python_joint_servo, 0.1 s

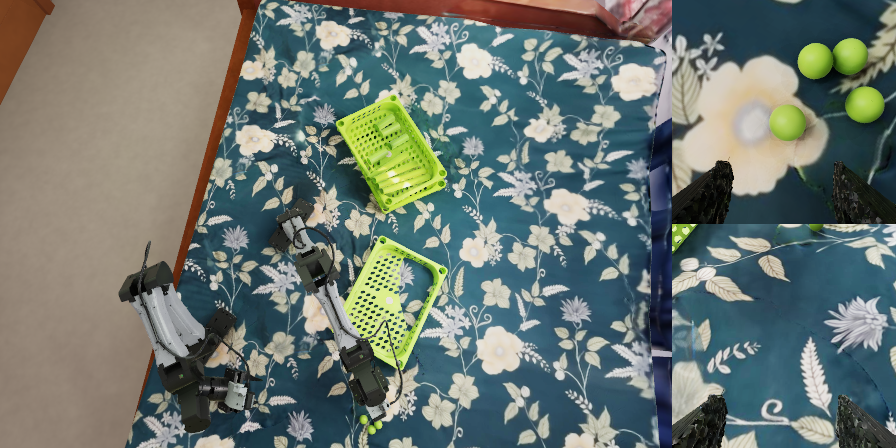R joints -32 45 32 -43 -40 -45, 229 -244 153, 70 32 -64, 42 -91 1, 55. L joints -31 139 113 -26 0 0, 529 -85 60, 52 -31 -79, -51 -86 0, 51. Camera 334 4 1265, -16 24 -96, 84 55 0
right.servo_j([-0.555, 0.791, 0.563, -0.748, -0.692, -0.785])
right.gripper.move(0.055)
left.servo_j([-0.543, 2.430, 1.980, -0.457, -0.004, -0.005])
left.gripper.move(0.051)

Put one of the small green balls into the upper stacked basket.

left.servo_j([-0.546, 2.503, 2.008, -0.399, -0.002, 0.000])
left.gripper.move(0.052)
